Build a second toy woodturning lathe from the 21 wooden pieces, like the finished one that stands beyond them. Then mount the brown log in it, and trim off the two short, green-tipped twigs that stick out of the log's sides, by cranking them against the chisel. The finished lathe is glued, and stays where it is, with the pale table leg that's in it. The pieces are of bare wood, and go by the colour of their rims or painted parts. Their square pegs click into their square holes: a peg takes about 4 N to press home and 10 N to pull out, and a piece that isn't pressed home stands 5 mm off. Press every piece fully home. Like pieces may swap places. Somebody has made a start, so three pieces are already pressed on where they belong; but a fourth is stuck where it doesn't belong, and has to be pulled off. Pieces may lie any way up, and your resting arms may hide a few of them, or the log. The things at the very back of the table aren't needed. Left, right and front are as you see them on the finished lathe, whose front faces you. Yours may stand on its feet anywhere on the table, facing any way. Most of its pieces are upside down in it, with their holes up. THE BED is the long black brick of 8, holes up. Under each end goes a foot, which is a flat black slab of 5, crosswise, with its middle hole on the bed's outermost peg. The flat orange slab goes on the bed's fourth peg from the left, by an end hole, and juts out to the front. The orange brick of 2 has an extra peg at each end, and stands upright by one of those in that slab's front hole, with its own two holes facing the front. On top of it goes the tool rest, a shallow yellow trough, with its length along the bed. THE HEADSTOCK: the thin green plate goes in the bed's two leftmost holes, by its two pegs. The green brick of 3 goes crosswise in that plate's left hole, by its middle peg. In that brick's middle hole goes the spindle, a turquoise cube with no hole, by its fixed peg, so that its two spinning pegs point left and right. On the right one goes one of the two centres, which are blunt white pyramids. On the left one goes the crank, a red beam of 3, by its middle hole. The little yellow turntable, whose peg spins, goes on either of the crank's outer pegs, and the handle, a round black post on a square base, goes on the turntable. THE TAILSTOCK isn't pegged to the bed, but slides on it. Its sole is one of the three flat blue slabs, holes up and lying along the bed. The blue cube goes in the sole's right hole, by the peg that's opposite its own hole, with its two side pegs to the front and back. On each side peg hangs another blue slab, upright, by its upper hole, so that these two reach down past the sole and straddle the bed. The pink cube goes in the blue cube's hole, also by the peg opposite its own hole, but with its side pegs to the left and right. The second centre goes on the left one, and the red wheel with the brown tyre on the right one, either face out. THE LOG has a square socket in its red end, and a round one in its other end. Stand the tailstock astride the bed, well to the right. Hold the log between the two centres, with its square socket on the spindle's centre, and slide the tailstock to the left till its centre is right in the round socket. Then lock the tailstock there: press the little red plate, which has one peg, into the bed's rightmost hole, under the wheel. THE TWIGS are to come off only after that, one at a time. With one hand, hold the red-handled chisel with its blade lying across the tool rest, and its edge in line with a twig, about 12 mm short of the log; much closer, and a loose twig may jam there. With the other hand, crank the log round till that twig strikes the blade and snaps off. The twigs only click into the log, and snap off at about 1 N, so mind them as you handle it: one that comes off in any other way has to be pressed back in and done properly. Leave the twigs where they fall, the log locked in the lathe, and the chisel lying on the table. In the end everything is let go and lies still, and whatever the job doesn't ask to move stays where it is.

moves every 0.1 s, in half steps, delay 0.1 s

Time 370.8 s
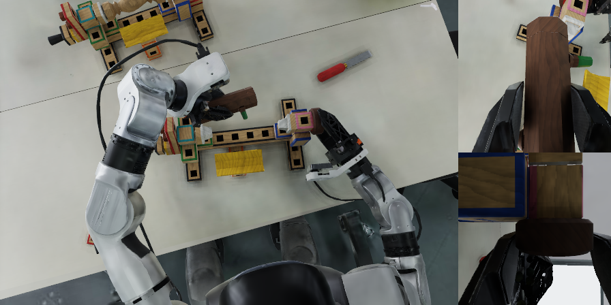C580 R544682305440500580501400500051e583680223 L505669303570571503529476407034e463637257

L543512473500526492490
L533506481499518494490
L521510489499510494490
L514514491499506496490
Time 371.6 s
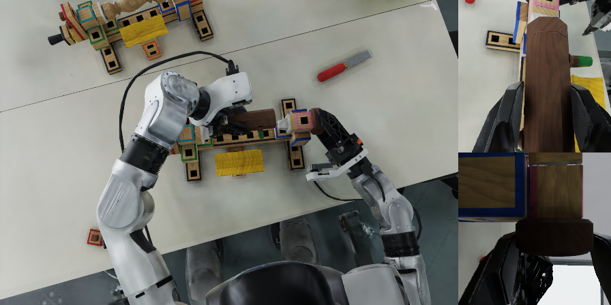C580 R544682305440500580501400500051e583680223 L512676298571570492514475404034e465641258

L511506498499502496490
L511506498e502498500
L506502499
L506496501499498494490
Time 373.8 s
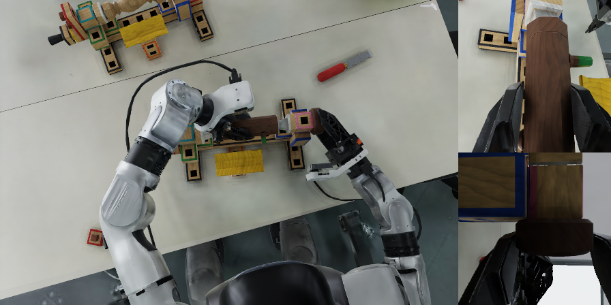C580 R544682305440500580501400500051e583680223 L513683297573568491512475404034e465645258

L496512499
L494508501
L490506500
L486504499
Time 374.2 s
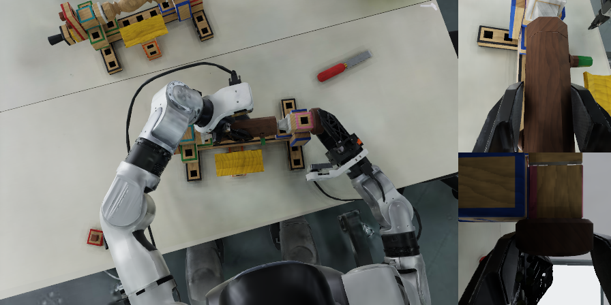C580 R544682305440500580501400500051e583680223 L513684297573568491512475404034e464645257

L482504498
L482504498
L486506497
L486506497
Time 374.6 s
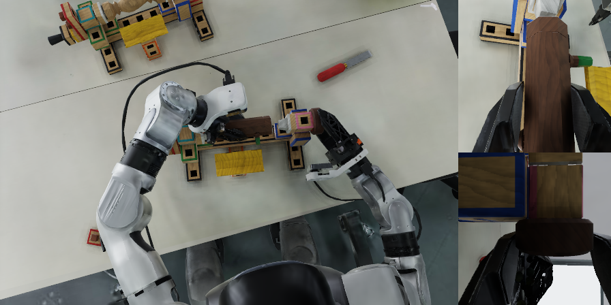C580 R544682305440500580501400500051e583680223 L511684297573568492512475404034e463645257

L490504498
L494504499
L499504498
L498504500
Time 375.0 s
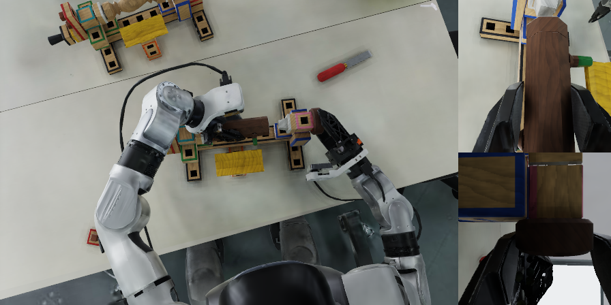C580 R544682305440500580501400500051e583680223 L509684297573568492512475404034e463646257

L498504500
L496504499
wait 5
R494500501
R486500499
R480500497
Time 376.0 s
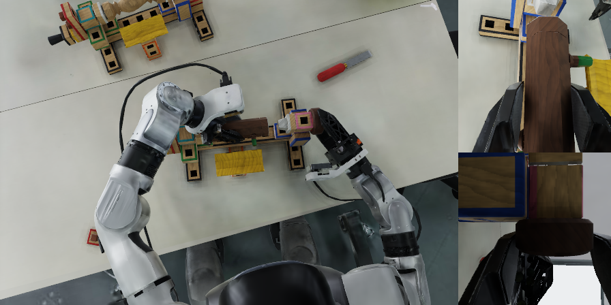C580 R543682305440500580501400501051e582680223 L509684297572569491512475404034e463646257

R478498497
R478498497500498498490
R478500497
R478500497
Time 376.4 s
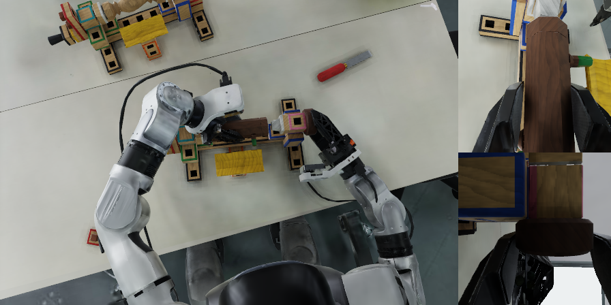C580 R540682305440500580501400501051e581681223 L509684297572569491512475404034e463646257

R478500497
R484498498
R484498496
R484498496
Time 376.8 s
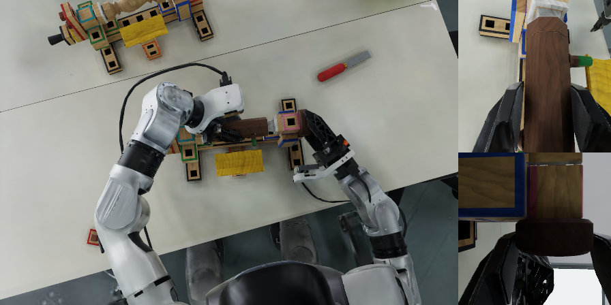C580 R537683304440500580501400501051e579682223 L509684297572569491512475404034e463646257

R484498496
R486498499
R490498498
R492498498
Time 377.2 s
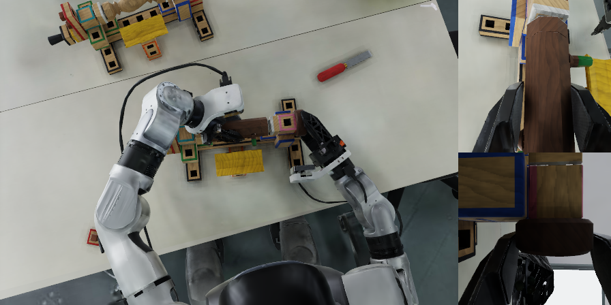C580 R536683304440500580501400501051e579683223 L509684297572569491512475404034e463646257

R494498499
R494500499
R496498499
R496498499
R496498499
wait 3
